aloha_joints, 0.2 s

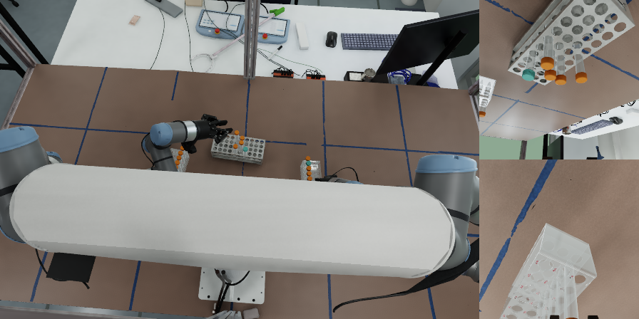R joints 19 -101 125 -49 80 225, 337 -311 140, 43 26 -87, -52 85 -1, 29. L joints -35 -116 -102 -150 -96 -204, 505 68 272, 47 -69 -54, 83 56 0, 36. Camera -151 -27 1394, 42 3 -91, 7 -100 0
[-0.618, -2.029, -1.779, -2.618, -1.669, -3.564, 0.41, 0.330, -1.761, 2.180, -0.863, 1.392, 3.922, 0.33]

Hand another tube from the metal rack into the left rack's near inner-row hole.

[-0.618, -2.029, -1.779, -2.619, -1.669, -3.564, 0.41, 0.508, -1.643, 2.236, -1.167, 1.748, 3.678, 0.33]
